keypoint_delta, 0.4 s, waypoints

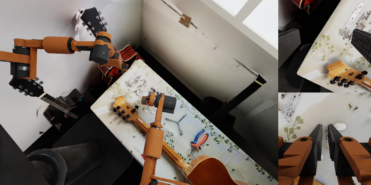R 57 962 175, 3 99 14, 99 -1 -15, 9. L -123 857 328, 0 100 0, 98 0 -18, 72. Camera 979, 0 97 24, 100 0 0

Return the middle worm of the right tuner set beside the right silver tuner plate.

R499499501495500501504500500 L499501502503500499495499500
